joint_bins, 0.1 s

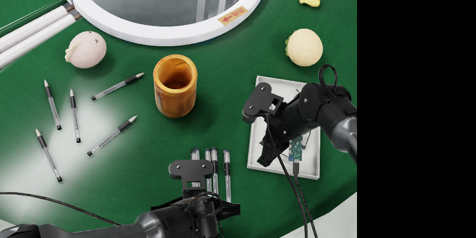R joints 7 102 -68 14 51 -57, 356 -208 80, 15 19 -97, -84 54 -3, 25. L joints -68 116 -76 23 48 -82, 222 -54 34, 34 -4 -94, -2 100 -5, 5. Camera 7 -9 850, 45 -1 -89, 0 -100 2

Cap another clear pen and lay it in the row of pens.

127 128 129 128 127 130 81 128 129 128 128 128 128 0
